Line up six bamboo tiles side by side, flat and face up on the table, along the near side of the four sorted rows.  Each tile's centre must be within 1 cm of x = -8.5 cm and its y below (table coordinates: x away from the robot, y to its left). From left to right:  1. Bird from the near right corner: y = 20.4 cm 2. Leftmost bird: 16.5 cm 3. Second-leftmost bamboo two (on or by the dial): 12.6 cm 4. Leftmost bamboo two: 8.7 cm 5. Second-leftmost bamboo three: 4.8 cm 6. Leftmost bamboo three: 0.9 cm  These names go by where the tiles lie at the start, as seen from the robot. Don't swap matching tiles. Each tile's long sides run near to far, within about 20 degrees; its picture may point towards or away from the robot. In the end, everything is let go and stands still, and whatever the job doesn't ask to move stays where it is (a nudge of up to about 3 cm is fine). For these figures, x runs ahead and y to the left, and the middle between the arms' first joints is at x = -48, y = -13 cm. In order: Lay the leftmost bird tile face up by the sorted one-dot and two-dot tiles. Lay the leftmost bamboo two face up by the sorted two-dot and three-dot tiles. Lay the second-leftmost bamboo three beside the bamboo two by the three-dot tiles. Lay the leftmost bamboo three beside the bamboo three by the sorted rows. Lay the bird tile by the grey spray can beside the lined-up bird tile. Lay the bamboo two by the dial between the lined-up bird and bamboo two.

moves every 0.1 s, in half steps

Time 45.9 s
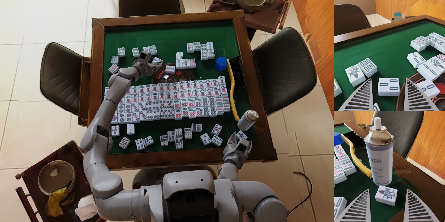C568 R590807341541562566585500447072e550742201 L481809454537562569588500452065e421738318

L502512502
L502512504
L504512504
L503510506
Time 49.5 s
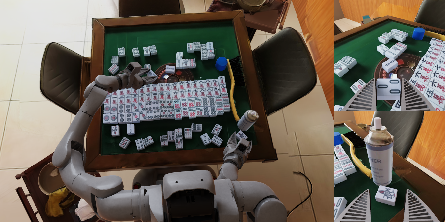C568 R590807341541562566585500447072e550742201 L476798422561561551564500423050e398732299

L462512366498534502490
L462508366500534502490
L462508366500536502490
L464510366498536500490
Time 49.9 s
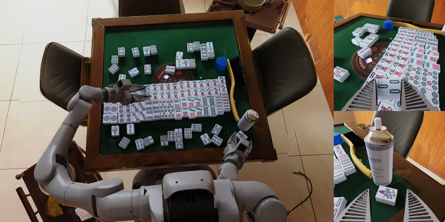C568 R590807341541562566585500447072e550742201 L470799395571561534542501409050e390725286

L466512366498534500490
L465518368498534500490
L466526366498534502490e486484453
L466528385500528502490e492490459
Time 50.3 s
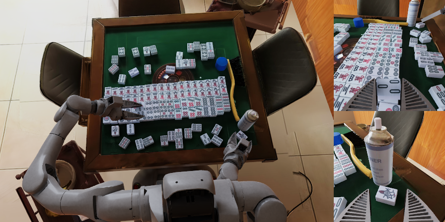C568 R590807341541562566585500447072e550742201 L464802370577561516519502402050e386720277

L474540391496524500490
L481530424496516500490
L484518454500510500490
L492508477
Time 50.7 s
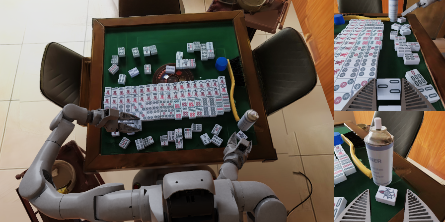C568 R590807341541562566585500447072e550742201 L461807356579561507509501400050e385719273

L495502492
hold
hold
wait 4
L500504500
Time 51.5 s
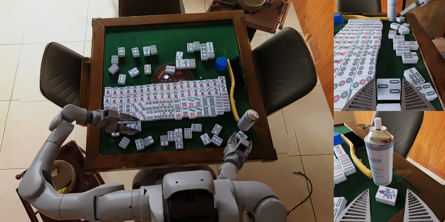C568 R590807341541562566585500447072e550742201 L460807356579562507508501400050e385719273

L500508500
L502512500
L502512498
L500512498
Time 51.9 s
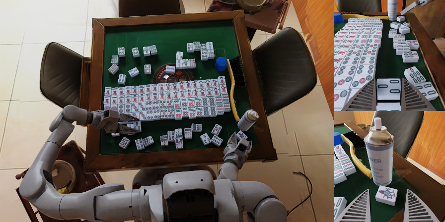C568 R590807341541562566585500447072e550742201 L460809356579561507508501400050e385720273

L500512500
L502514500
L502514500
L500514500
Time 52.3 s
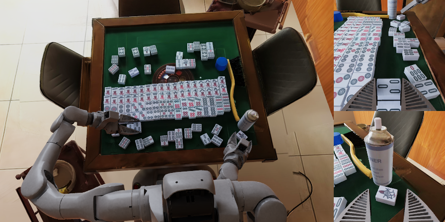C568 R590807341541562566585500447072e550742201 L460811355579561507508500400050e386721273

L500512500
L502512500
L502512500
L500512500
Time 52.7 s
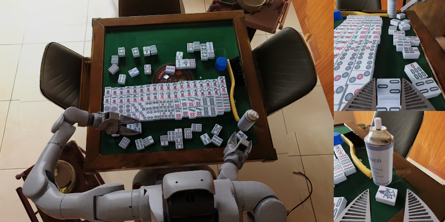C568 R590807341541562566585500447072e550742201 L460813355579561507508500400050e386723274

L500514500
L502514500
L502510500
L502506502
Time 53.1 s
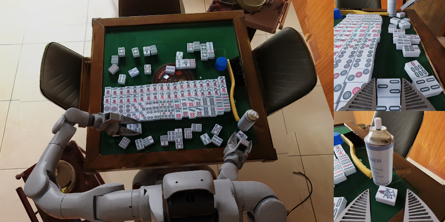C568 R590807341541562566585500447072e550742201 L460815355579561507508500400050e386724274

hold
hold
hold
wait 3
L500500500498500500514
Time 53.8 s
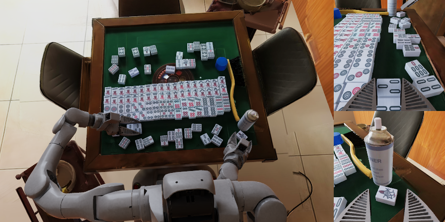C568 R590807341541562566585500447072e550742201 L460816355579561507508500400051e387724274

L500500500498500500510
L498500500500498502508
hold
hold
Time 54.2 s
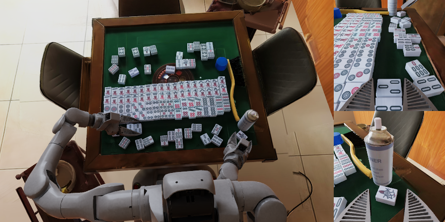C568 R590807341541562566585500447072e550742201 L460815355578562507508501400059e386724274

hold
L500486500
L502474500
L499448508
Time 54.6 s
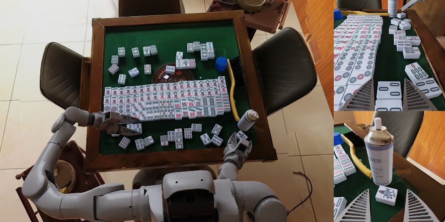C568 R590807341541562566585500447072e550742201 L460812356578562507509501400059e386722274

L499428516498498500500
L492442566500486500507
L488464611500476500507
L490476636500462498500
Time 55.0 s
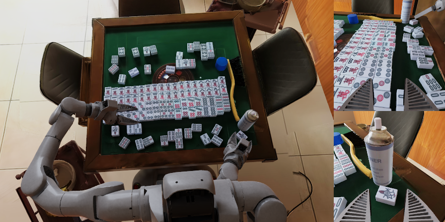C568 R590807341541562566585500447072e550742201 L458802371577562517522500402064e386720276

L491482642502452500500
L491490620500446500500
L495492600500446498500
L495504578498448500500e506536482
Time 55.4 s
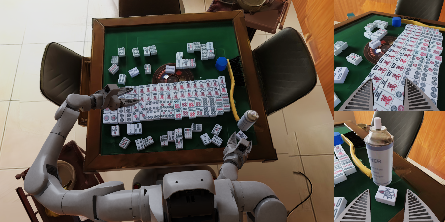C568 R590807341541562566585500447072e550742201 L456799394566561543553502415065e386722277

L498508568498448500500e511552485
L507516555496448498500
L506516551496450498500
L508512549498454498500
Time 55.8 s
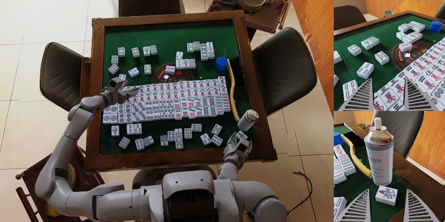C568 R590807341541562566585500447072e550742201 L452800411541562567584502446065e391735276

L510510547498454496500
L510508543498456496500
L512508543498458496500
L514506545500456496500
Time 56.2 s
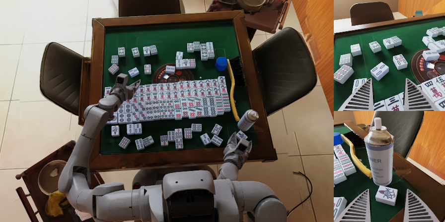C568 R590807341541562566585500447072e550742201 L451803419520562576596502473065e400749280

L514506545500454496500
L516510544500452496500
L516512546500448496500
L516512548501446494500
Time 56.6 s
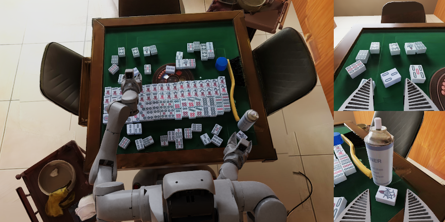C568 R590807341541562566585500447072e550742201 L449806429486562577599503515065e425765291

L518510550503446494500
L514508543502454496500
L517506536502464496500e612496546
L510502525500474496500e594496528
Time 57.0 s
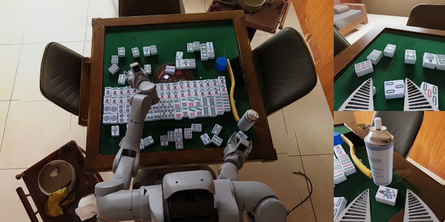C568 R590807341541562566585500447072e550742201 L447807436463561570589503545065e445766301

L529506515499486494500
L517500510500494496500
L506498505
hold
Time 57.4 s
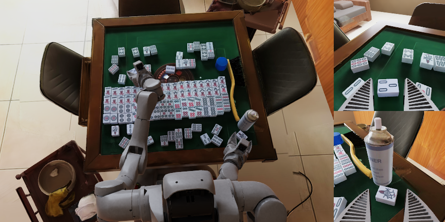C568 R590807341541562566585500447072e551743201 L450808438461562568587501549065e452765303

hold
Re528510498
Re556520497
R502496504e570524498
R502496504e574522503
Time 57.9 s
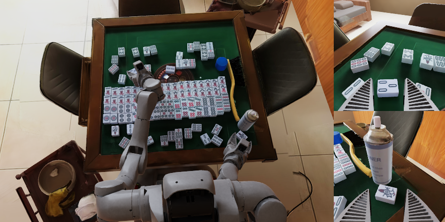C568 R589808340541563566585500447072e559746200 L450808438461562568587501549065e452765303

R500496504e570518504
R500496504
R502498504
hold
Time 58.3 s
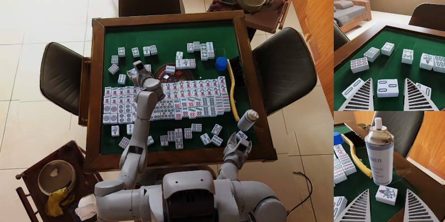C568 R589807340541562566585500447072e567747201 L450808438461562568587501549065e452765303

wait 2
R502500502500502500500 L498504502
R502500504500506500500 L498508502
R500502504500506500500e447502507 L498510502
R498502504500506500500e437496506 L498512502e521508490
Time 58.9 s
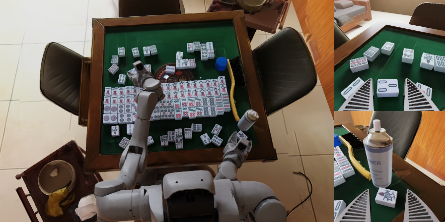C568 R590807341544562565583500444072e562749202 L449809439460561568587501550065e452765303

R498506500500508502500 L496512502e523508488
R498502502 L514516495
R500502504500504500500e453494508 L506514499
R502504504500506498500e443492511 L500514502
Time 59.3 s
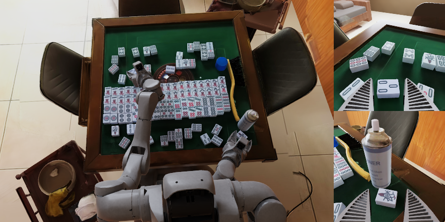C568 R590807342546561564581500442072e555748203 L449810439461562568587500549065e455766302

R498508500e477500508 L498508502e507504495
R498506502500504500500 L496504504502502500500e508504495
R499504506500504500500 L506510503
R497504506e503512508 L502510498e502502498
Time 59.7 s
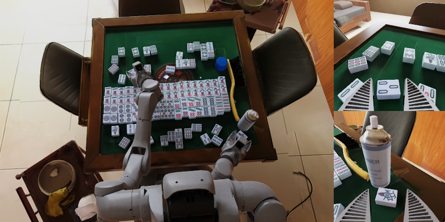C568 R590809342548562562579500439072e551749205 L449812440462561569587500549065e456766302

R500504504500504500500 L500508502
R498502502e509510507 L502508502e500498502
R498502504502504500500 L500508502
R497506508502504500500 L498506504
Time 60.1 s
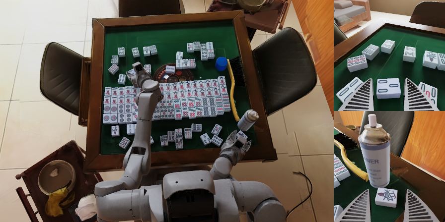C568 R590810343550561561577500437072e552751207 L449813440462562569587500549065e456766302

R497504506e503512510 L498504504e500498502
R500502504500504500500 L496504504
R497504506500506502500 L497508506
R499506506 L499506506
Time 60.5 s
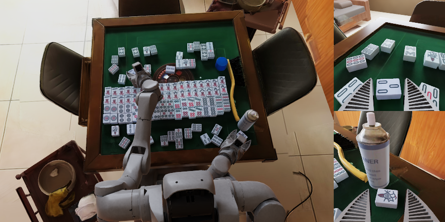C568 R591810344552561560575500434072e551753209 L448815441462562569587500548065e456766302

R499508506 L498504504
R502510504 L496502504
R503510506 L496502504
R503510508 L496502504
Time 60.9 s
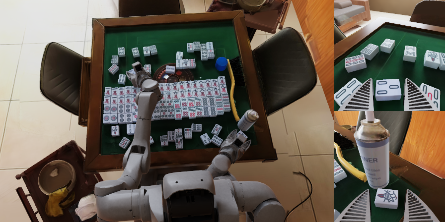C568 R592812344552562559575500434072e551754210 L448815441462562569587500548065e455766303

R501510508 L496504504
R501510506 L496504504
R501508506 L498502504
R501508506 L498502504
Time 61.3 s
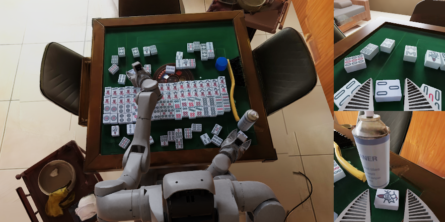C568 R592814346552562559575500434072e551755211 L448816442462562569587500548065e455765303

R501506506 L498502502
R501504506 L496500502500500502473
R503506508 L498500500500500502473
R503508508 L498500500500502500488
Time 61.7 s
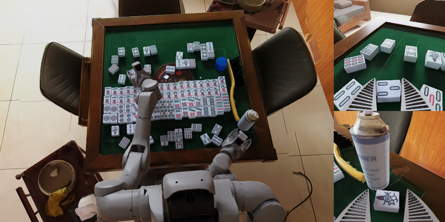C568 R593815347552562559575500434072e551756212 L447816442462561569587500548050e455765303

R501508506 L500500500500502500489
R500504504500498500465 L500500500500500500489
R500502504500500500465
R498500502500500500484
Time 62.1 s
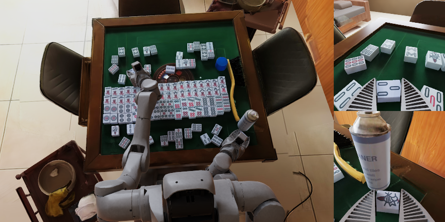C568 R594816348552561559575501434049e551757213 L447816443462561569588500548050e455765303

R498500500500500500488
R500500498500500500488
R500502498500500500488
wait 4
L502488500
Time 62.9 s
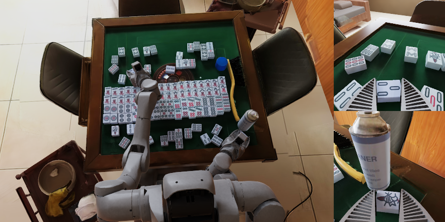C568 R594816348552561559575501434049e551757213 L447816442461561569587501548050e455765303

L502476500
L502446498500502500490
L502422496500504500490
L511430471500524500490
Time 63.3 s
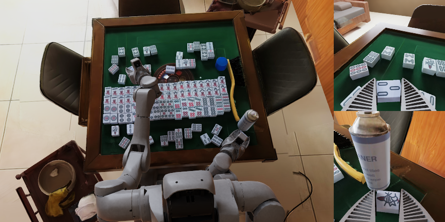C568 R594816348552561559575501434049e551757213 L448805441465561570589500545050e453766302

L519446445500542500490
L511480421500550502490
L510498413500554502490
L504506408497554506490
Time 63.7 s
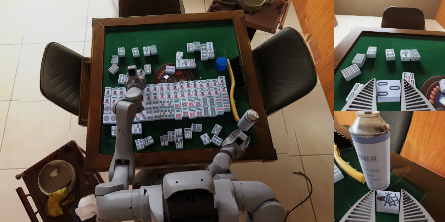C568 R594816348552561559575501434049e551757213 L454799430490561579599498515050e440771290

L504506408497554506490
L506506410499554506490
L504506412499554506490
L503504416499554506490e352390429
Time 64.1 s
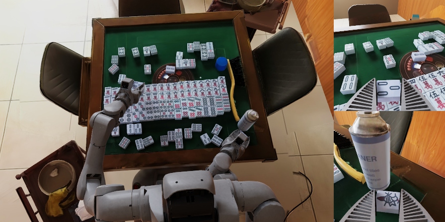C568 R594816348552561559575501434049e551757213 L459799412521561576597498475050e412763275

L505504416499554506490e371376438
L501506418501554506490
L505506416500556504490
L503512416499554506490
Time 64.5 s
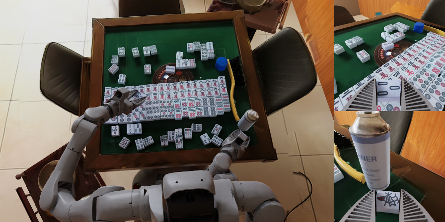C568 R594816348552561560575501434049e551757213 L464799393553561560576499435050e390739264

L505512418499554506490
L512514415500554504490
L511514417502554502490
L513518417502556502490
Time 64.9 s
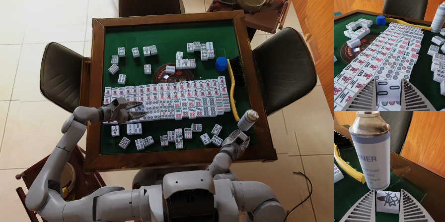C568 R594816348552561560575501434049e551757213 L467802377569561538549499413050e386728264

L513516419502556502490
L510512431502550500490
L511512441504544500490
L510508461504530500490
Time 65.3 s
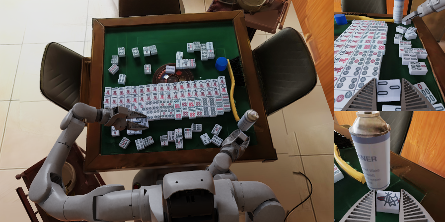C568 R594816348552561560575501434049e551757213 L470807359578562508511499401050e387729271

L508504477502520500490
L503502488500510500490e499486516
Le495482510
L491494507
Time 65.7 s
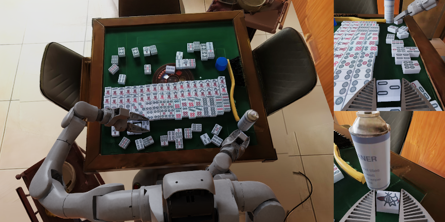C568 R594816348552561560575501434049e551757213 L472807356579561503504499400050e388728274

L496496504
hold
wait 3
L500506500
L500510500
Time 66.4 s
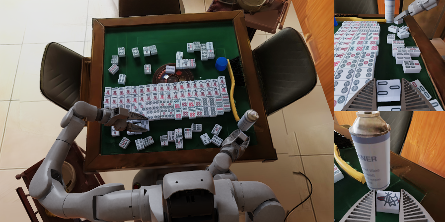C568 R594816348552561560575501434049e551757213 L471807357579561503505500400050e387728274

L500512498
L500512500e497486508
L498514500e497482512
L493506507
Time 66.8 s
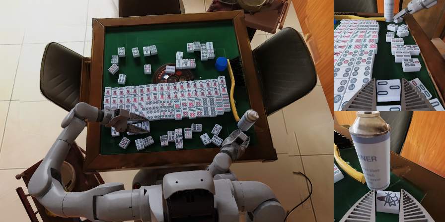C568 R594816348552561560575501434049e551757213 L472810356579561503504499400050e387727276

L495508506
L498512500
L500514500
L500514500
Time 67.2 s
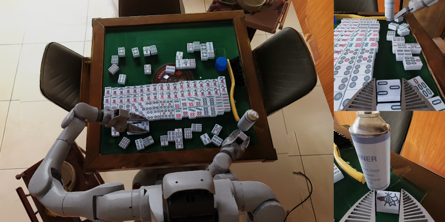C568 R594816348552561560575501434049e551757213 L471812357579561503505499400050e388727276

L500514500502502500490e499492510
L500514500e499490512
L495506508
L498508504
